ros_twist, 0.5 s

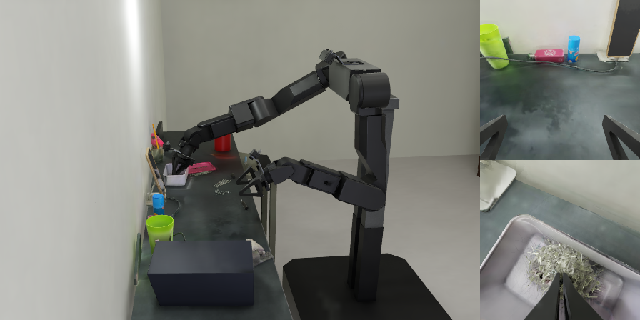R 678 -157 33, 46 24 -85, 43 -90 -2, 3. L 438 234 128, 92 2 -39, 1 -100 -2, 99. Camera 586 1792 799, -9 -94 -34, -100 9 0

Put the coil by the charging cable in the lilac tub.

right_twist: {linear: {x: 0.002, y: 0.002, z: -0.013}, angular: {x: -0.01, y: -0.01, z: 0.01}}
right_gripper: {position: 0.000}
left_twist: {linear: {x: 0.000, y: 0.000, z: 0.000}, angular: {x: 0.00, y: 0.00, z: 0.00}}
left_gripper: {position: 0.099}
